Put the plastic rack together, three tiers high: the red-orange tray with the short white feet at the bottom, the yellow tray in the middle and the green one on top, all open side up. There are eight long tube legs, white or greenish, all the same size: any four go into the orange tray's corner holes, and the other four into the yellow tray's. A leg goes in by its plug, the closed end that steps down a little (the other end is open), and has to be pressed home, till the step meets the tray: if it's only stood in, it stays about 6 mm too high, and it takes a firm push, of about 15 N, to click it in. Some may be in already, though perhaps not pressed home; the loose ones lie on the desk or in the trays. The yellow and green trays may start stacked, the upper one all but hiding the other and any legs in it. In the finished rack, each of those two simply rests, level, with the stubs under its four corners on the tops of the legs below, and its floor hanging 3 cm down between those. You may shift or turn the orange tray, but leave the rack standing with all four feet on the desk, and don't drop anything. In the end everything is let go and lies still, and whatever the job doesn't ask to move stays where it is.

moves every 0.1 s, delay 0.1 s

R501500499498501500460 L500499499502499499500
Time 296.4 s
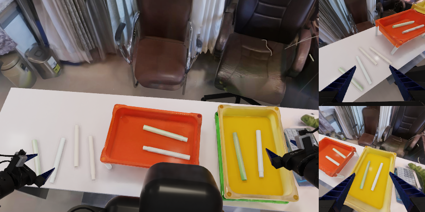C560 R610712328476561576595500531104e616678214 L377745322545561566582502443103e379650247

R502500499496502500460 L499499498503497498500
R504510501488504498460 L505496495508493496500
R506520502480507497476 L513493494513490494500
R506532503474508496488 L519491489516487491500
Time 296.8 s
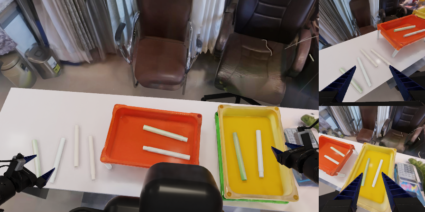C560 R610715329480570568597503526054e618671220 L378743321542552574586503449103e380652241

R508542503472509496500 L523488487520485490500
R508547502471510496500 L519491487518486491500
R509548500471511496500 L514493490516489492500
R510547498471511495500 L508494494511493495500
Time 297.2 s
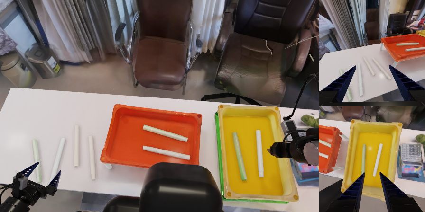C560 R612732330489593536599508510046e621652245 L385739315531527591595502468103e384662222

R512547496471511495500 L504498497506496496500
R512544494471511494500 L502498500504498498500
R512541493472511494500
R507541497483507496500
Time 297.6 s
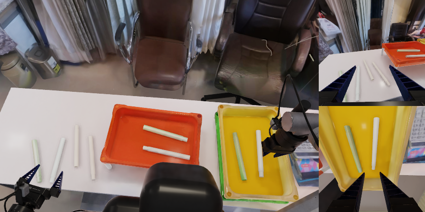C560 R615751328496600495600504491046e609644280 L387739314527517595596500473103e387668216

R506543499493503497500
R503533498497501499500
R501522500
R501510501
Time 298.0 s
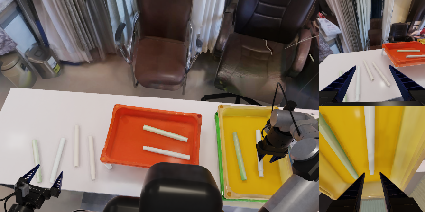C560 R616766327498599483599500487046e603656294 L386738314526517595596500473103e387668216

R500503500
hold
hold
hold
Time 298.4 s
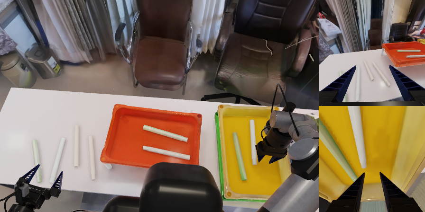C560 R616767327498598483599500487046e603657294 L386738314526517595596500473103e387668216

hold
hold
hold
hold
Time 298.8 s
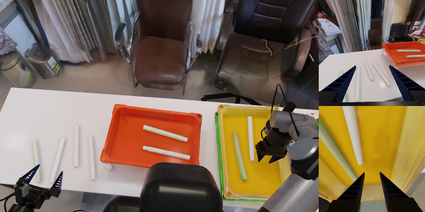C560 R616767327498599483599500487046e603657295 L386738314526517595596500473103e387668216

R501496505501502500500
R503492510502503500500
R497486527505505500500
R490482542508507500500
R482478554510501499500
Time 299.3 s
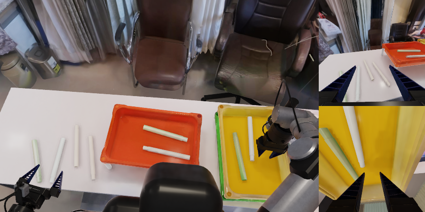C560 R616763335497599488598501481046e601658296 L386738314526517595596500473103e387668216

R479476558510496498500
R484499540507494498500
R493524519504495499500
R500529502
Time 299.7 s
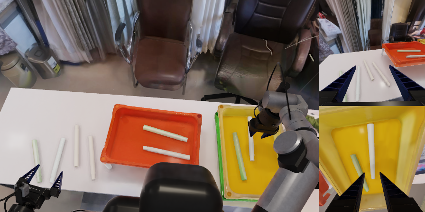C560 R609760354500600500599500486046e595660302 L386738314526517595596500473103e387668216

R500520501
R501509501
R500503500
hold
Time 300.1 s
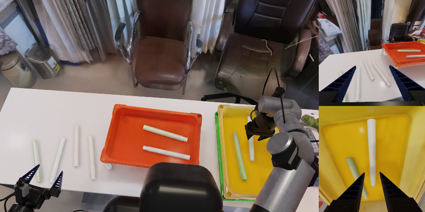C560 R609767355500600500599500487046e593666303 L386738314526517595596500473103e387668216

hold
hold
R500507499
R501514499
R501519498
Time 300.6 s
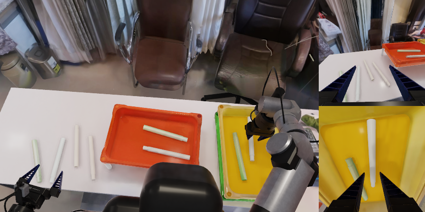C560 R609769355500600500599500487046e593667304 L386738314526517595596500473103e387668216

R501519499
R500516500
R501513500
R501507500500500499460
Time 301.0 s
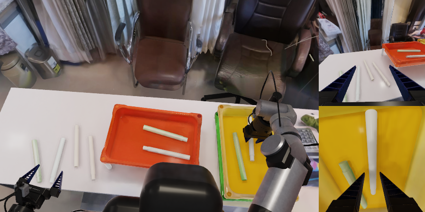C560 R609776354500600500599500487046e592673304 L386738314526517595596500473103e387668216

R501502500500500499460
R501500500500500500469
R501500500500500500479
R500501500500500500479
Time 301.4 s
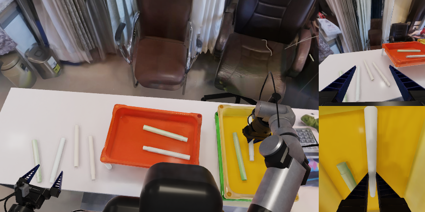C560 R610777354500600501599500487022e591674304 L386738314526517595596500473103e387668216

R500501500500500500479
R500495500
R500489499
R501480500
R501475500e510483495
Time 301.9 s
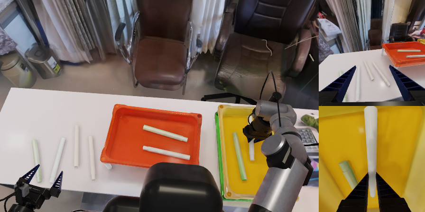C560 R609774354500600500599500487022e592672304 L386738314526517595596500473103e387668216

R500478501e508487495
R496484502
R499492500
R501497500
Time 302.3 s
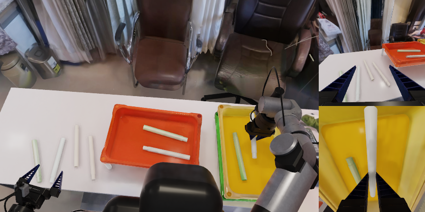C560 R609767354500600501599500487022e595666302 L386738314526517595596500473103e387668216

hold
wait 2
R501494499
R501490499
R499483500504499501490
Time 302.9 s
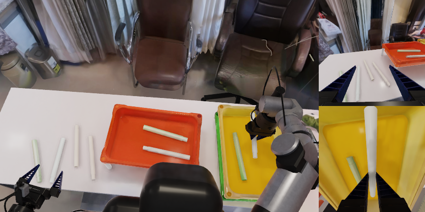C560 R609765354500600501599500487022e596664301 L386738314526517595596500473103e387668216

R497479501509498503490
R490470502516495506490
R483465503520494507490
R474462505524492508490
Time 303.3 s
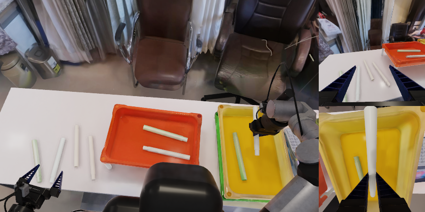C560 R608755356496598519599506492022e605652290 L386738314526517595596500473103e387668216

R467462507526491509490
R462465508527491509490
R460467511527490508490
R457472511526489508490
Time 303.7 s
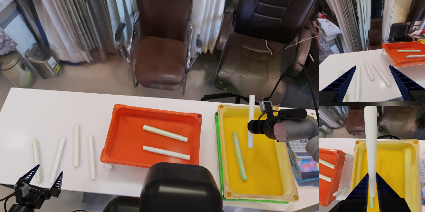C560 R596739361482582554598516508022e615645270 L386738314526517595596500473103e387668216

R457475512526490508490
R464484508520492506490
R471491505514493504490
R468490510516493504490
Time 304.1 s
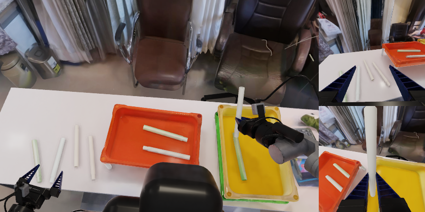C560 R581729367468557575595517528022e618646264 L386738314526517595596500473103e387668216

R462489513520492505490
R457494514521489505490
R453498515522487505490
R451505520523487506490
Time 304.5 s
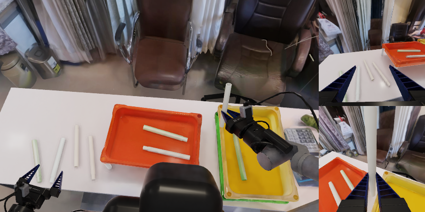C560 R561724375451526583587510548022e613652278 L386738314526517595596500473103e387668216

R450512522524486506490
R464518519517489504490
R478521516510494503490
R491514511505498501490
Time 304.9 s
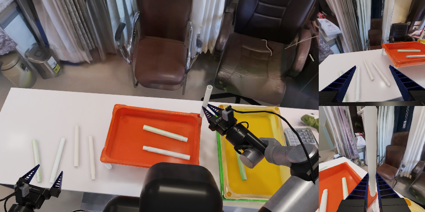C560 R546729382437502578578501563022e605666294 L386738314526517595596500473103e387668216

R496509505
R500501503
hold
hold
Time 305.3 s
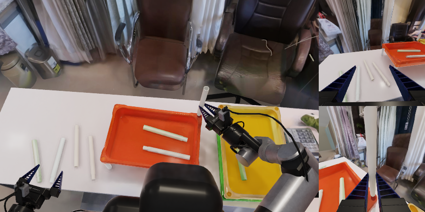C560 R544732384436500577577499564022e601672297 L386738314526517595596500473103e387668216

hold
R502504500
R503509499
R502510498501500500490
R501507499
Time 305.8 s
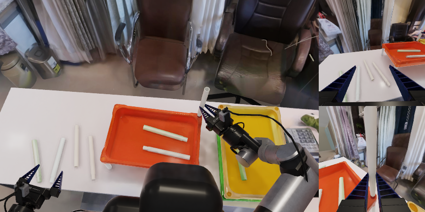C560 R545734384437500577577499563022e601673297 L386738314526517595596500473103e387668216

R500505500
R500504500
R499505500
R499506500
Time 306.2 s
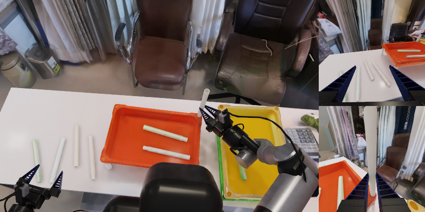C560 R545737384437499577577499563022e600675297 L386738314526517595596500473103e387668216

R499506499
R500506499
R500503500
hold
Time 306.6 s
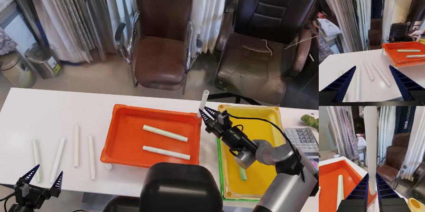C560 R545739384437499577577499563022e600677298 L386738314526517595596500473103e387668216

hold
hold
R500503500
R500506500
R500510499499500499490
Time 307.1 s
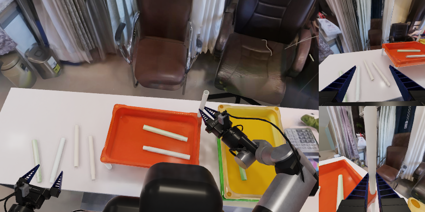C560 R545740384437499577577499563022e599678298 L386738314526517595596500473103e387668216

R500511498
R501512496498500499490
R502514494
R500514495
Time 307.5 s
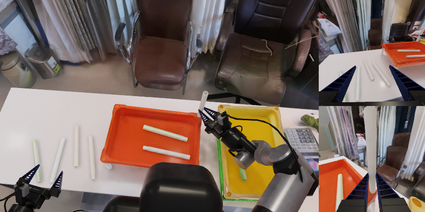C560 R545741384437499577577498563022e599680298 L386738314526517595596500473103e387668216

R498513495497500498490
R499512497497499498490e504506496
R500509500e504506495
R504509499
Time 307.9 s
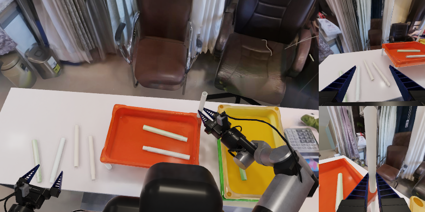C560 R544742384436500577577499564022e599681297 L386738314526517595596500473103e387668216

R506509497
R504509496
R502509495
R502509495
